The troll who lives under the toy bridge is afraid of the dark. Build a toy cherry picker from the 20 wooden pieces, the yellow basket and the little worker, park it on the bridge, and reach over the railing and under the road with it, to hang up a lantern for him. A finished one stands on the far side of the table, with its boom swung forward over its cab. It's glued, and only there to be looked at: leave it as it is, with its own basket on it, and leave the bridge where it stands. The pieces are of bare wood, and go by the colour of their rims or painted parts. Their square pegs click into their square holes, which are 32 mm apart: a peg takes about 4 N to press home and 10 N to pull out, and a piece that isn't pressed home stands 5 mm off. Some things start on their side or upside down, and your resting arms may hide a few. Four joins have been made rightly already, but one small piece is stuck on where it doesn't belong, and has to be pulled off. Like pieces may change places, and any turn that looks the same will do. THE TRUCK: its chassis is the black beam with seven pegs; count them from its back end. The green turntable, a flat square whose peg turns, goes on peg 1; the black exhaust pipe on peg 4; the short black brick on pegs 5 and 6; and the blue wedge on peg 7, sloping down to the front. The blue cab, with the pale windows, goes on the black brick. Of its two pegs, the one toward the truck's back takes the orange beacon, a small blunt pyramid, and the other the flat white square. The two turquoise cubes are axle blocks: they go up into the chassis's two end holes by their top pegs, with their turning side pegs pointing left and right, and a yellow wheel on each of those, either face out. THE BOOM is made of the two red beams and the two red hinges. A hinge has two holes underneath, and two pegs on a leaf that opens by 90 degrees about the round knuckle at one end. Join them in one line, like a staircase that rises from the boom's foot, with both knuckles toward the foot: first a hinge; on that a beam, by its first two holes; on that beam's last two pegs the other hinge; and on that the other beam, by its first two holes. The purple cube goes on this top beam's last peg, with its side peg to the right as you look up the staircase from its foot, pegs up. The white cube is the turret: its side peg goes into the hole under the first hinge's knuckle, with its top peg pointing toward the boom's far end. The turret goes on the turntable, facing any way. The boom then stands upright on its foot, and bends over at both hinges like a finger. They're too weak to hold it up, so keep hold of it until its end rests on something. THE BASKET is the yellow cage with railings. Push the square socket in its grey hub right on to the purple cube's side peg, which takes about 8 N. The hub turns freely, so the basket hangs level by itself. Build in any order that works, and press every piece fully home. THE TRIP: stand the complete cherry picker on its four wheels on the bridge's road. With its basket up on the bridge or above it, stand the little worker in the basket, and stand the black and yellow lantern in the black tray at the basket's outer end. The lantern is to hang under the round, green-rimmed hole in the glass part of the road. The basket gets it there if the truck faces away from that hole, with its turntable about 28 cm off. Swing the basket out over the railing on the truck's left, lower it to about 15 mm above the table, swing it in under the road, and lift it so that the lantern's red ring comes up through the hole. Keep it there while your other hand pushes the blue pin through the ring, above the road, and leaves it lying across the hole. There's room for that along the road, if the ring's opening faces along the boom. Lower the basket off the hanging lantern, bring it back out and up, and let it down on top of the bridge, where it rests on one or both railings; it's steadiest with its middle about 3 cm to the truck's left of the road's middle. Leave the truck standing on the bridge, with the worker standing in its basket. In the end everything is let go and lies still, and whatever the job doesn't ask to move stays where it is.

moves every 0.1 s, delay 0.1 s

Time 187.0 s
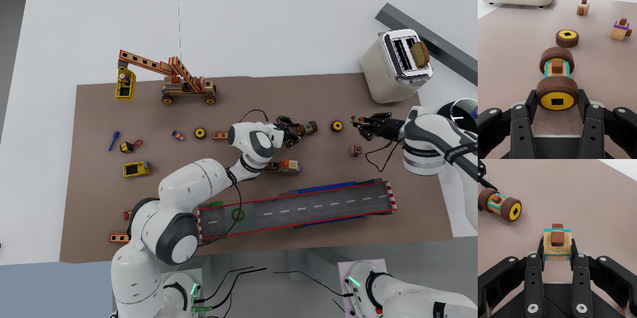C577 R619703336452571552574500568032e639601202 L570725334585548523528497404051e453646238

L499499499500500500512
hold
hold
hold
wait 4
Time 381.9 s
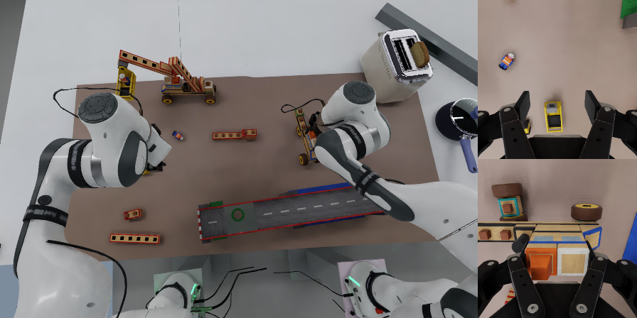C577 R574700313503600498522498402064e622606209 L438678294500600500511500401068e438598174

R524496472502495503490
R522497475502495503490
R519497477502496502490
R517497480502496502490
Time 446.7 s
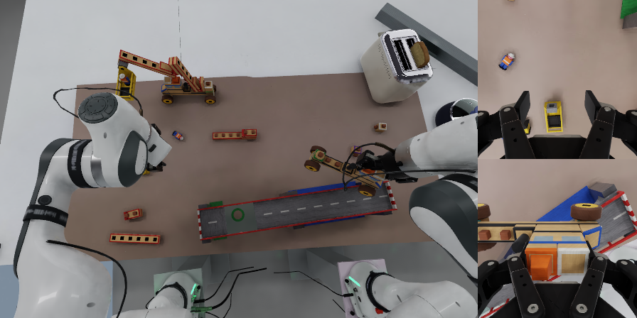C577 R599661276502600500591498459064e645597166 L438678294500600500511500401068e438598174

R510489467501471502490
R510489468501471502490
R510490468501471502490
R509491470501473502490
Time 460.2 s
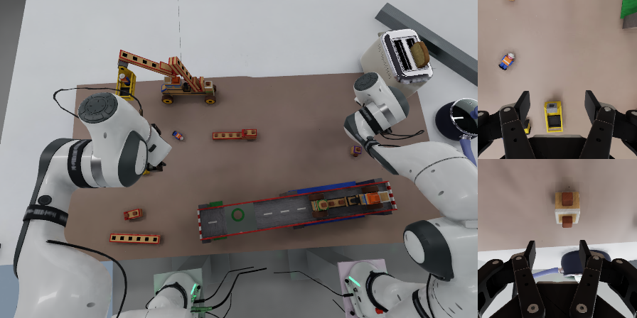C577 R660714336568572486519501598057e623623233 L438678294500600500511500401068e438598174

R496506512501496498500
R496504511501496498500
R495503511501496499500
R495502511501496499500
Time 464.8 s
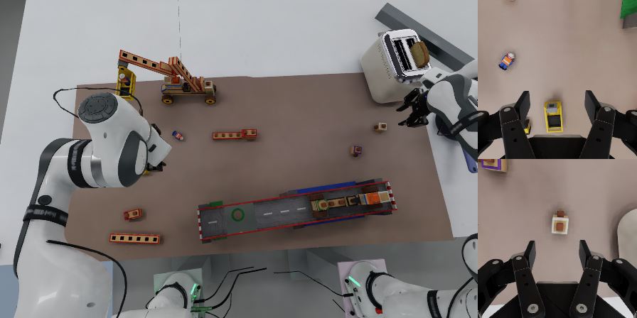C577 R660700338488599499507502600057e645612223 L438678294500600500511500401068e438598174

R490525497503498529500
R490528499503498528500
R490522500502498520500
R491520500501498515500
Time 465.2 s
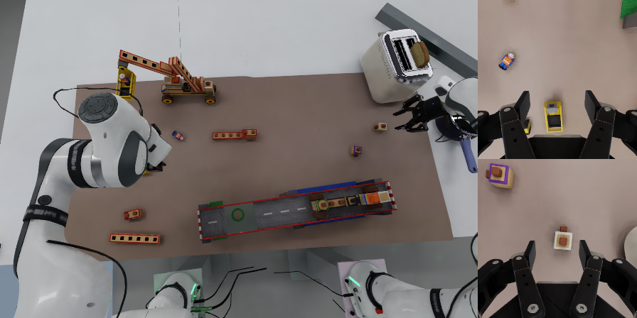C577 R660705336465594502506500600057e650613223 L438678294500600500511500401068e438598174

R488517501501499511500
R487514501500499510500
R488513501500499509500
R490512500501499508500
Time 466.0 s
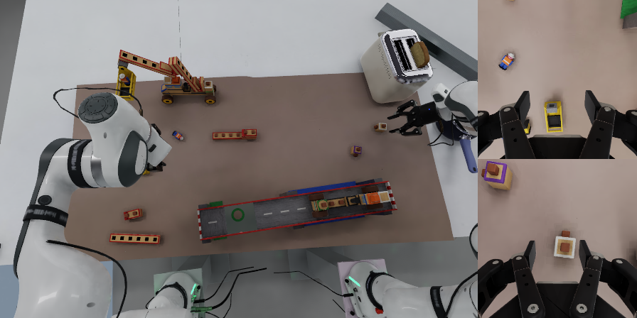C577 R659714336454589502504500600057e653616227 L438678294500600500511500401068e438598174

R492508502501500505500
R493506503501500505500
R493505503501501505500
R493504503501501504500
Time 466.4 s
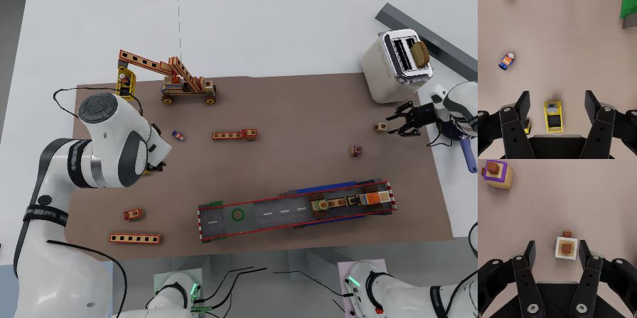C577 R659716336453588501503501600057e654617227 L438678294500600500511500401068e438598174

R493503503501501504500
R494503502501500503500
R496503501
R498502500
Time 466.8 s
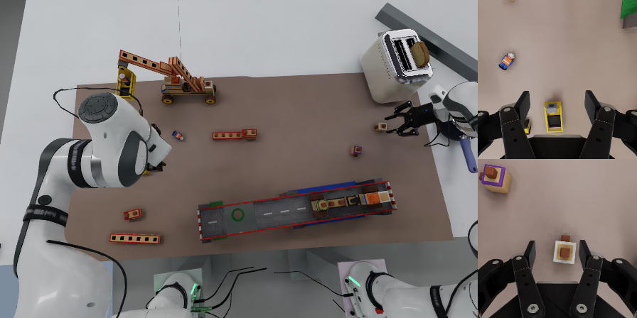C577 R657716336451587502504500600057e654617228 L438678294500600500511500401068e438598174

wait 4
R501495500
R501491500500501500500
R503487502500505500500
R505482504500508500500
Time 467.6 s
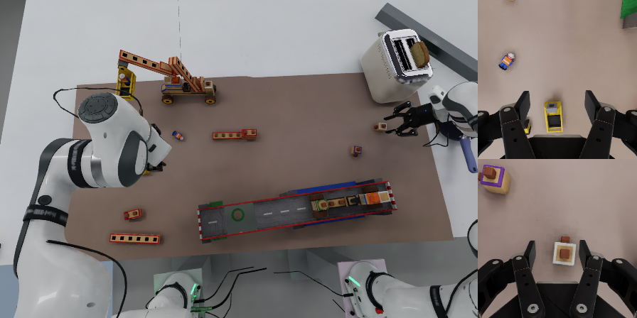C577 R657717337450587502504500600057e654618228 L438678294500600500511500401068e438598174

R506486505500510500500
R505492503499509500500
R505498502499509500500
R503501500499507499500
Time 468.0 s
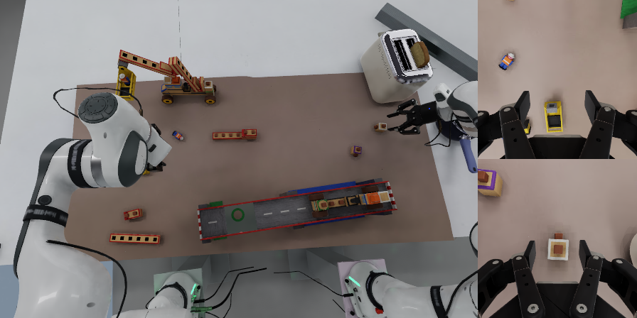C577 R659714339450586507511498599057e654617227 L438678294500600500511500401068e438598174

R502503498499506499500
R500504497498504500500
R499504497498504500500
R499502497498503500500
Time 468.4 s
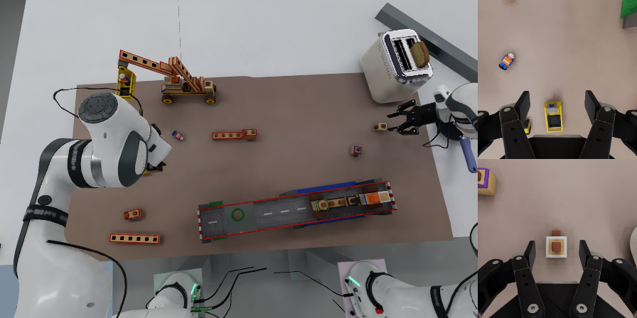C577 R660716339450586509514498599057e654617227 L438678294500600500511500401068e438598174

R500500498499503499500
hold
R499498499
R499497498
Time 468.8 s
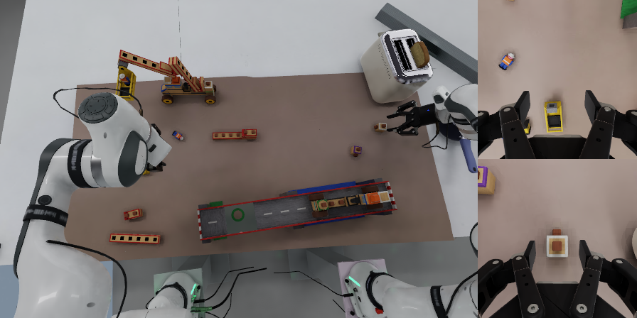C577 R660717339451586509515498599057e654617227 L438678294500600500511500401068e438598174

R498497498
R498497498
R498497498
R498497498
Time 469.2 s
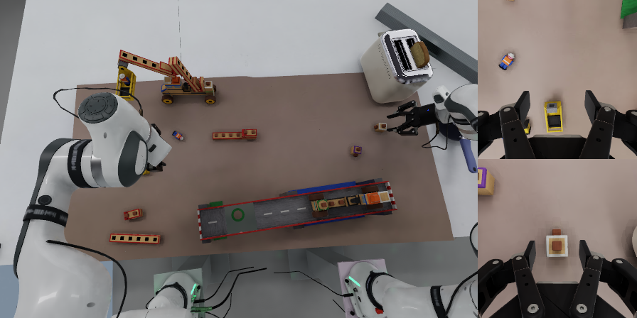C577 R660717339451586509516499599057e654617227 L438678294500600500511500401068e438598174

R499498498
hold
hold
R502501499
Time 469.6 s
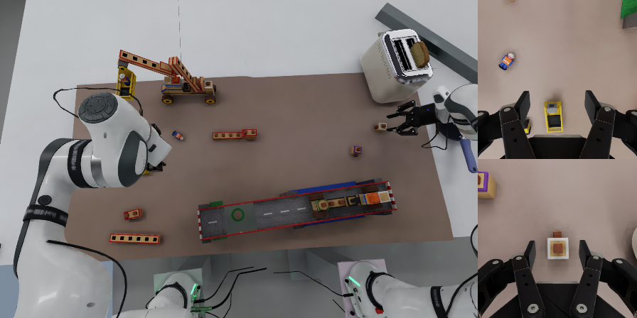C577 R659716339451587509517499599057e654616227 L438678294500600500511500401068e438598174

R502501500
hold
hold
hold
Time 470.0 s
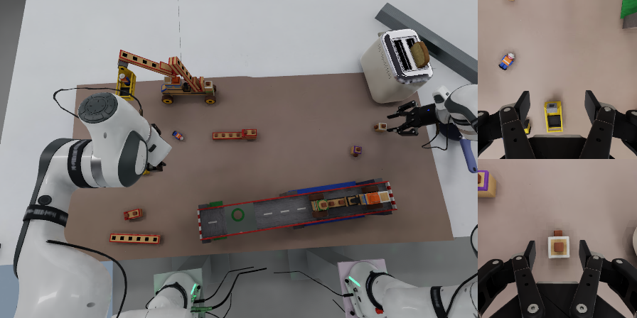C577 R660716338451587509517499598057e654616226 L438678294500600500511500401068e438598174

hold
R501505501
R501509501
R501516501500499500500
R501520501
R501521502
R501519504
R500517505
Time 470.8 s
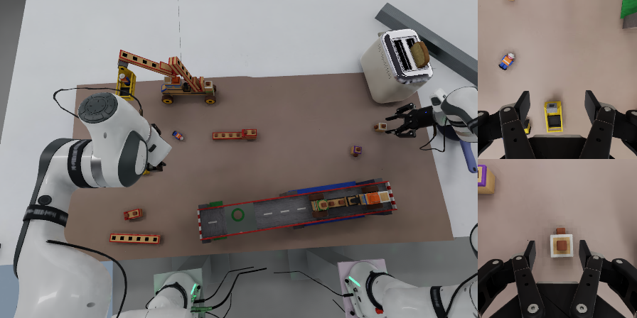C577 R660720337452587509518500598057e654617227 L438678294500600500511500401068e438598174

R500516505
R499515505
R499515505
R499513506
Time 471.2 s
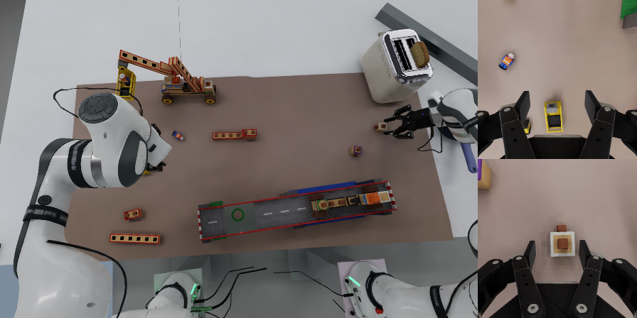C577 R660723337452587508518500598057e654618228 L438678294500600500511500401068e438598174

R498513506
R498510506
R498508506501498502500
R498506506501498502500
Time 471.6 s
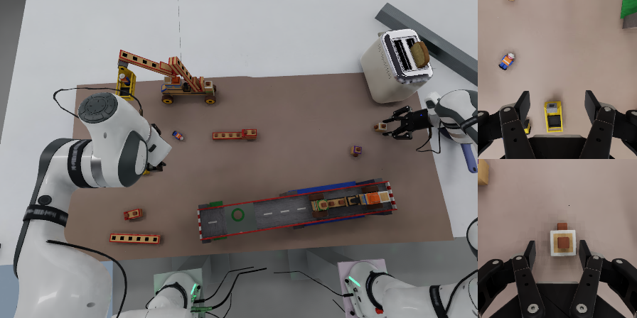C577 R660725337452588508518500598057e654618229 L438678294500600500511500401068e438598174

R498506507502498502500
R498505507502498502500
R498505507502498502500
R498505506
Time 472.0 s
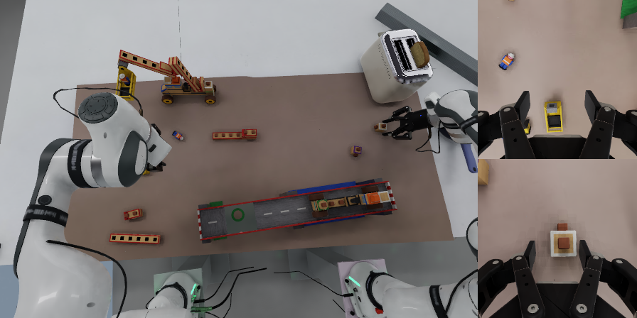C577 R660725337452587508517500599057e654618229 L438678294500600500511500401068e438598174

R500503506
R501501506
R502499505
R502498503
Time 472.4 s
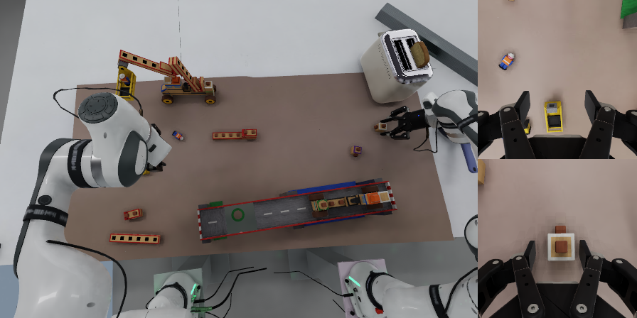C577 R659727338451587508516499599057e654619230 L438678294500600500511500401068e438598174

R501498500
hold
R499499498
R498499498
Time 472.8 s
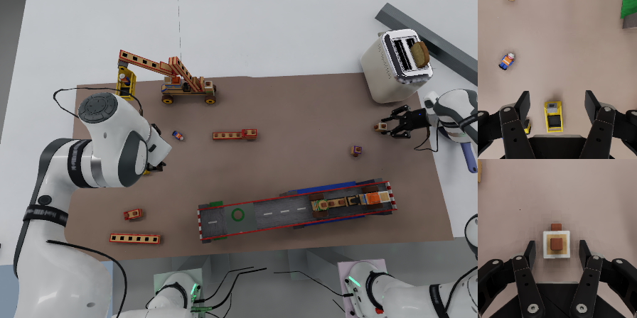C577 R660727339451587509516499599057e655620230 L438678294500600500511500401068e438598174

R499499498
R499499498
R499499498
R499499498
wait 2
R500499499499500500460
R500499499499500500460
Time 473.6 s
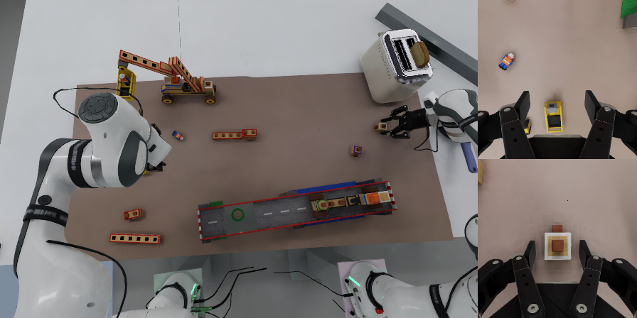C577 R660727339451586509516499599057e655620230 L438678294500600500511500401068e438598174

R501499499500500500460
R501500500500501499460
R501500500500501499468
R501500500500501499468
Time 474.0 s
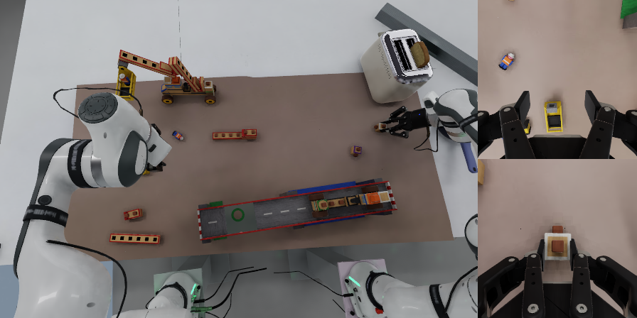C577 R660726339450586508515499599032e655620230 L438678294500600500511500401068e438598174

R501500500500501499468
hold
hold
hold
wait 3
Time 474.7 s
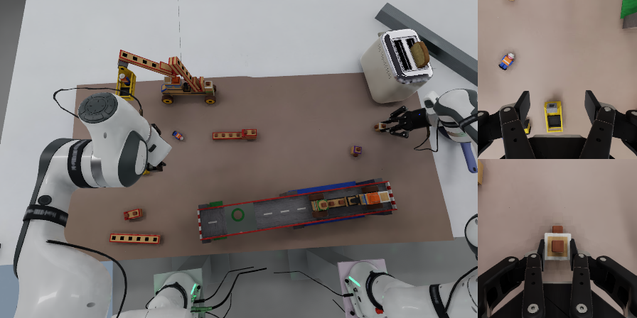C577 R660726339451586509516499599032e655620230 L438678294500600500511500401068e438598174

hold
R500501498
R500501498
R499501498
R499501498
R499500498
R500500498
R500500498
R500500498
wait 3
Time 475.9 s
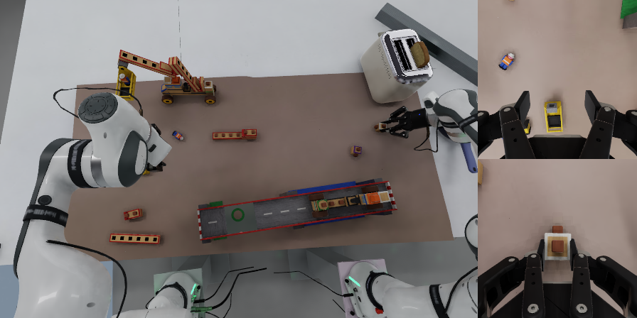C577 R660726339451587509517499599032e655619230 L438678294500600500511500401068e438598174

R500495500
R500489500
R499475499
R498463499498500500490
R488458494495503500490
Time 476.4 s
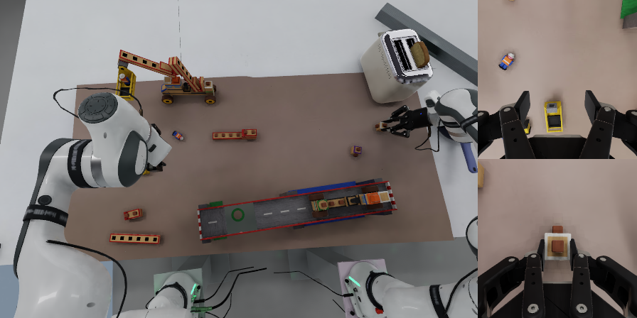C577 R660724339451587510517499599032e654618229 L438678294500600500511500401068e438598174

R479458491491506500490
R468467489488509499490
R461477486486511499490
R465486486487510499490
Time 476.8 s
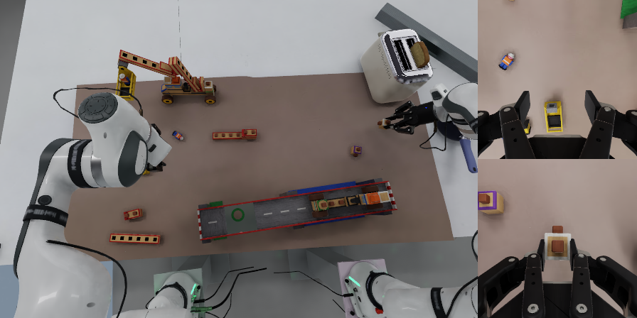C577 R653712337452588507525506597032e651614224 L438678294500600500511500401068e438598174

R464490484486511499490
R464490482485512498490
R469491483487511499490
R466492483487511498490
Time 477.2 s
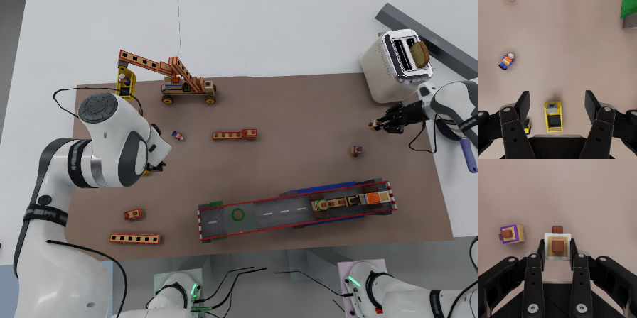C577 R642709334454589501535517592032e647612222 L438678294500600500511500401068e438598174

R464494482486512499490
R469495484487511499490
R466498484486511499490
R464501483485512498490
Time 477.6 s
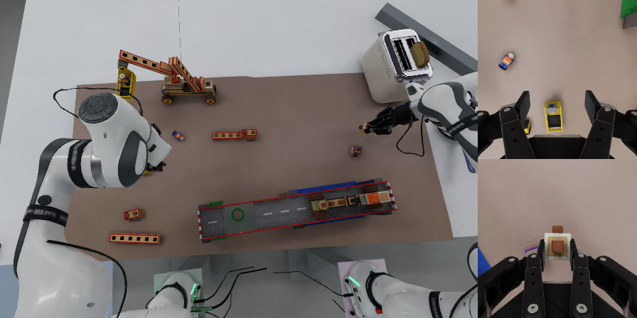C577 R631707330454589496547528583032e644610220 L438678294500600500511500401068e438598174

R468502485487511499490
R465502485487511498490
R463502484486512499490
R467501485487511499490
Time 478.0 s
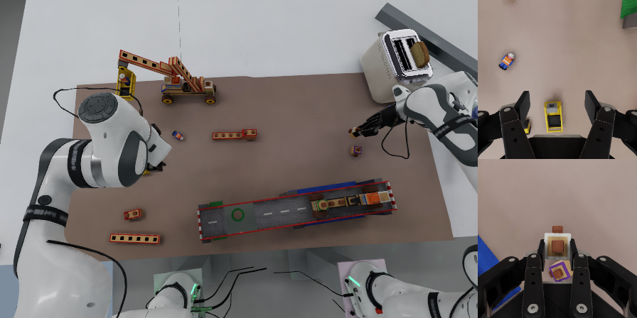C577 R619708326455588489559539570032e641610220 L438678294500600500511500401068e438598174

R464501485486511499490
R462501484486512499490
R466500487487511499490
R463501487487511500490
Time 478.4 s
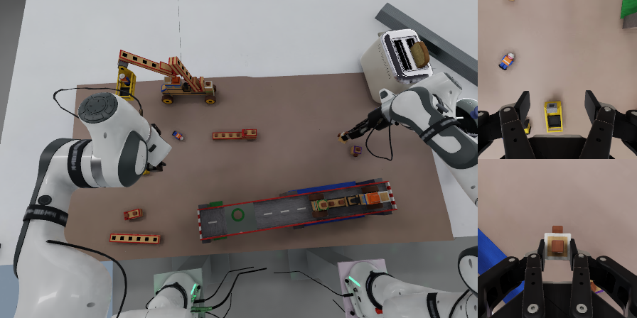C577 R607710321455588483568546556032e638610220 L438678294500600500511500401068e438598174

R460502486486512500490
R464502489487511501490
R460502489486512501490
R457503490485514502490
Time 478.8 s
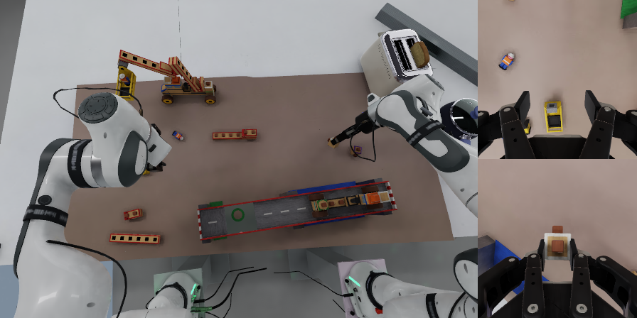C577 R597711316455587477576550541032e635610219 L438678294500600500511500401068e438598174

R461503492487512502490
R458504492486513503490
R455505492485514503490
R459505494486512503490
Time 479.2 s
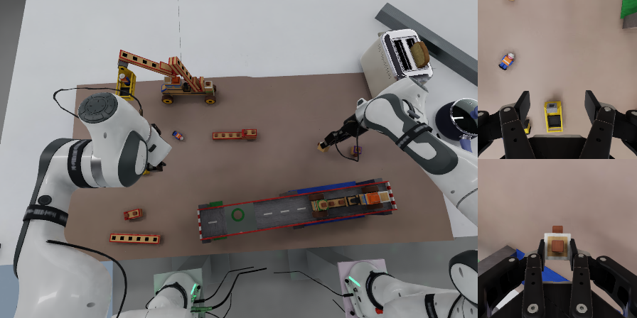C577 R586711312453584473581553524032e633610220 L438678294500600500511500401068e438598174

R457505494486513503490
R454505493485514503490
R458504495486512503490
R456504494486512502490
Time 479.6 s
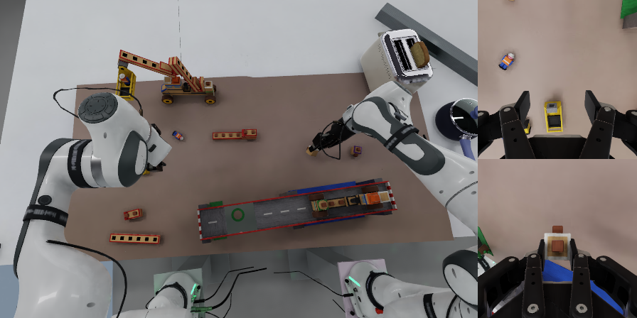C577 R575713308450581469584554505032e630611221 L438678294500600500511500401068e438598174

R453504494485513502490
R458503496487512503490
R455503497486513503490
R453504497485514503490
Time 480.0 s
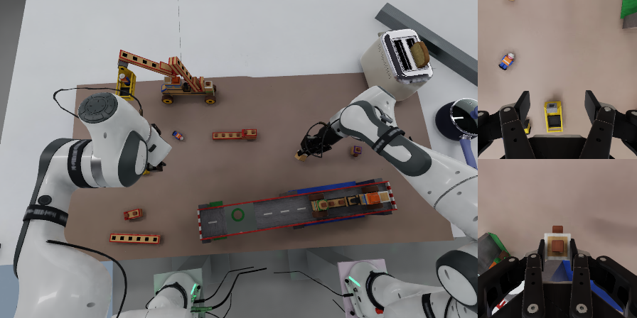C577 R564714303447577464584552488032e627612222 L438678294500600500511500401068e438598174

R457504499487513503490
R454505499487514502490
R451505499486515502490
R456504500488513502490
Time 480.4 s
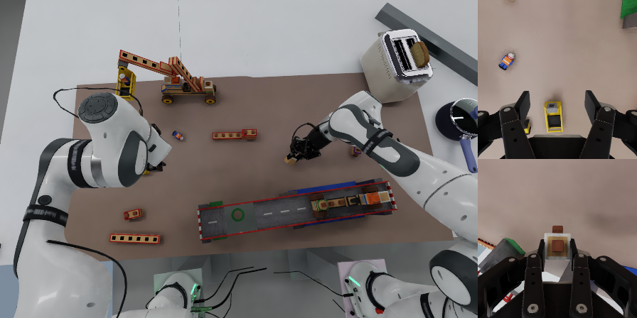C577 R553715299443573462582548469032e625614223 L438678294500600500511500401068e438598174

R454504499487513502490
R451504499486514503490
R456503500488513503490
R453504500487514503490
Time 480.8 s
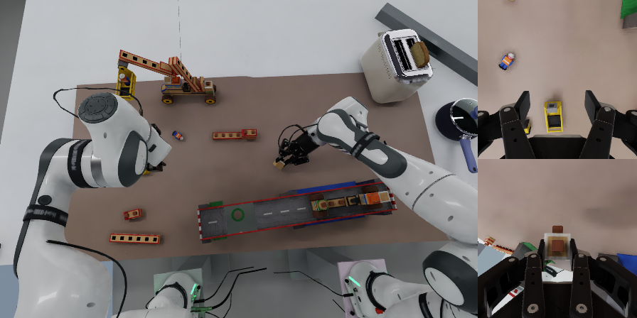C577 R541716296439569460578542453032e622615223 L438678294500600500511500401068e438598174

R451504499486515502490
R456503500487513503490
R453504498487514502490
R451504498486515502490
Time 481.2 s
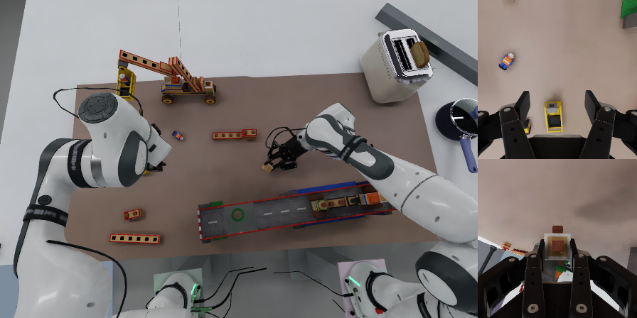C577 R530718292435565460571533438032e619617224 L438678294500600500511500401068e438598174

R455503499488514503490
R453504498487514503490
R451504497486515503490
R457503499487513503490
